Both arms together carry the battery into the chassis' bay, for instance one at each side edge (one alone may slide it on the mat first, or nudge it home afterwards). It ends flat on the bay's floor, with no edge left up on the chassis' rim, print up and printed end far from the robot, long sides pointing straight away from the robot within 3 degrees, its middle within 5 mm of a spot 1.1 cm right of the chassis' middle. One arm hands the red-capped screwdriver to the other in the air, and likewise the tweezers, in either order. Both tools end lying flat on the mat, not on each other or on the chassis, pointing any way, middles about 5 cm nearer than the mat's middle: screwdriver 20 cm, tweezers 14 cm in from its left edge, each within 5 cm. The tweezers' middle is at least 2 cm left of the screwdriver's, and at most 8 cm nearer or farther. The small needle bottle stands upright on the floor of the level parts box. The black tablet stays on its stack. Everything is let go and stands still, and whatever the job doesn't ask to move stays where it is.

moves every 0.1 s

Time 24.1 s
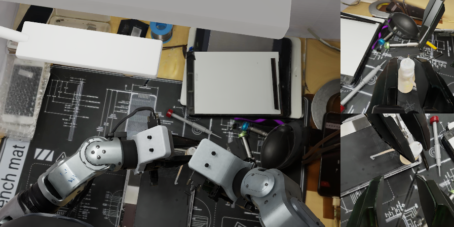C574 R515684279454583530554499584034e557634227 L514683286594534510511497401017e436672253

R505511521497489496500 L472484527501486498490
R505514521497488496500 L471485528502485498490
R504516522498487496500 L470487530502484498490
R504515520498488496500 L473487528502485498490
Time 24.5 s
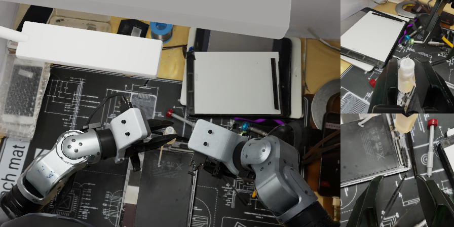C574 R516689287453586519539501592034e554638237 L503680297590533528530498405017e432672251

R505517519499487496500 L472489529501484499490
R505518521499486496500 L470491530501483499490
R504517519500487497500 L472492528501485499490
R504510512500492497500 L471493529501485499490
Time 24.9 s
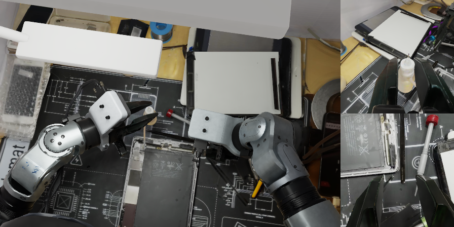C574 R517695293453588511526502597034e550641244 L494678306584533544547498412017e430672250

R503503505500497498500 L470494531502484499490
R500498503 L472496528501485499490
R497496504 L471498529501484499490
R497496504 L469498531501483499490
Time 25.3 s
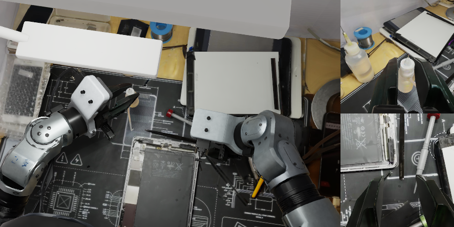C574 R518696293454588510525502597034e549641245 L485678315575533557562498421017e430672250

R497496504 L472498529501485499490
R498497502 L471498530502484500490
R499498502 L470497532503483500490
L472498530502485500490
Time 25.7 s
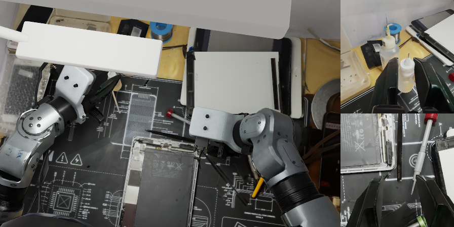C574 R518695294454588510524501597034e549641245 L477680324564534569574497433017e431672251

L471499531502484500490
L469500532502483500490
L472499529502484500490
L471500530502484501490
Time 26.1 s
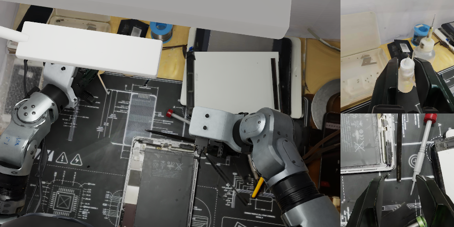C574 R518695294454588510524501597034e549641245 L468681333550534579585497447017e433671254

L470500532503483501490
L472500529503485501490
L475499528502485500490
L478497526502486500490
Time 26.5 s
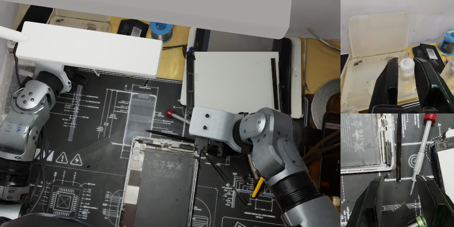C574 R518695294454588510524501597034e549641245 L460683343536534587593498463017e435669258

L480497525502487500490
L481498521502489501490
L487496514502493501490
L492499509502496501490
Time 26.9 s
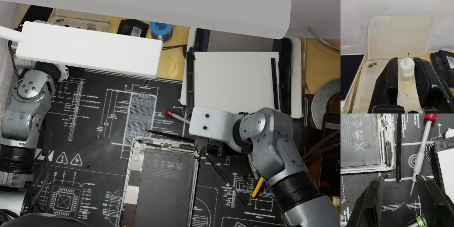C574 R518695294454588510524501597034e549641245 L456684348526535590596498473017e437668261

L495501507503498501490
L496501507503498500490
L496499506503498500490
L496498506503498500490
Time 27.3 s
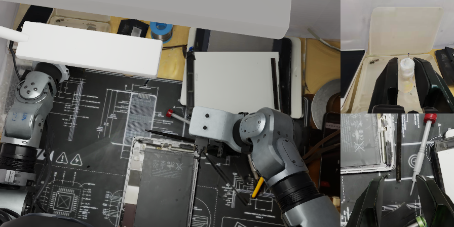C574 R518695294454588510524501597034e549641245 L455688349524535590597498475017e438667262

L496498507503498501490
L497498507503498501490
L498497506503499500490
L498494505503499500490
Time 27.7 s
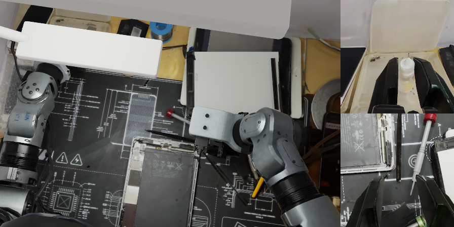C574 R518695294454588510524501597034e549641245 L454690349523535591597498476017e438667262

L498492505503499500490
L498491504503499501490
L499491504503500501490
L499490504503500501490
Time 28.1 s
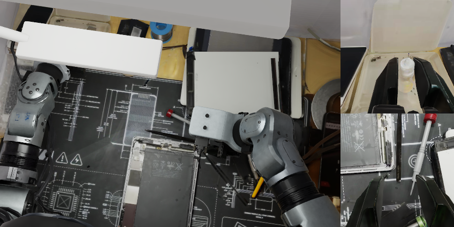C574 R518695294454588510524501597034e549641245 L454690350523535591597499476017e438667262

L499491504
L499494502
L499497501
L499498501
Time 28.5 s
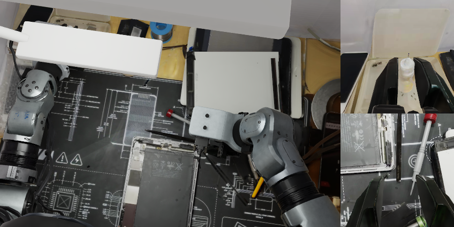C574 R518695294454588510524501597034e549641245 L454688351523533592597499476017e438667263

hold
hold
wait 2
R500510500500500500489 L500504500
R500520501500500500489 L500507500
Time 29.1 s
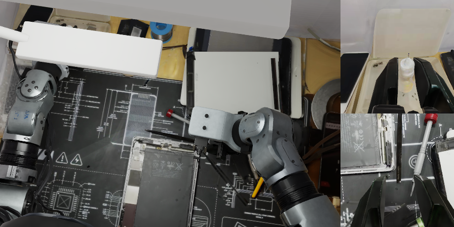C574 R518695294454588510524501597030e548641245 L454688351523533592597500476017e438667263

R500523500500500500492 L500509500
R502521499 L501510499
R503516499 L502510499
R502514499 L503510499
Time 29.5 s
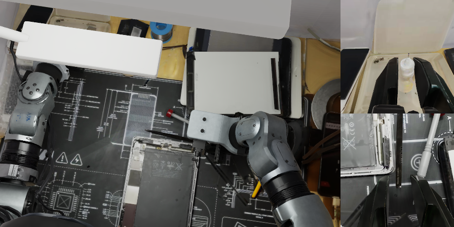C574 R517703295454588510524501597022e546645246 L453691351522533592597500477017e439666263

R502509498500500500494 L502507500
R501506497500500500494 L502504499
R501505496 L502504498
R501505496 L502504498
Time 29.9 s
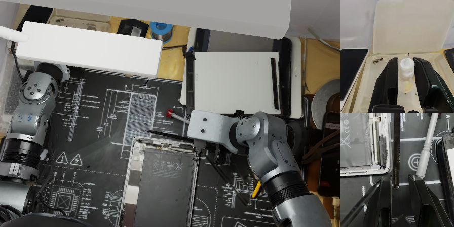C574 R517703296454588512523499597017e546645246 L453691351522532592597500477017e439666263

R501505495 L502504498
R501505495 L502504498
R501504495498501500484 L501504498499500499529
R501504496498501500484 L501504498499500499529
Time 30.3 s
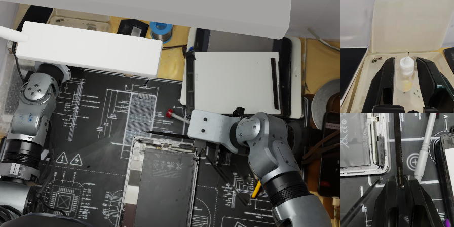C574 R518703296454588513524498597007e546645246 L454692351522532592597500477032e439666263

R501504495497500500494 L500502499500500500521
R501504495497500500495 L500499501500500500505
R501504495498500500495 L499499501
R500503496
